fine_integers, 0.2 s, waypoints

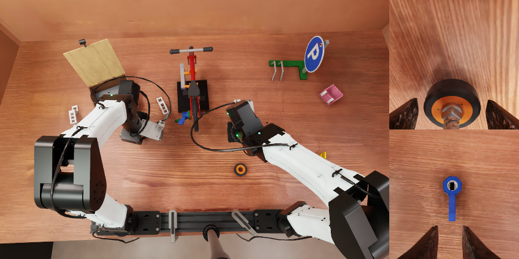R 309 -117 64, 48 1 -88, 4 -100 1, 22. L 302 235 30, 1 2 -100, -97 23 0, 59. Camera 60 23 786, 32 2 -95, -1 -100 -2
30855,-11745,6433,30415,701,7812,2226,30179,23467,2995,-19383,24509,184,5928

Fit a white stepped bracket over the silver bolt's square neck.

30848,-11753,6412,30414,700,7813,2224,30557,23370,6149,-19298,24394,12,6008
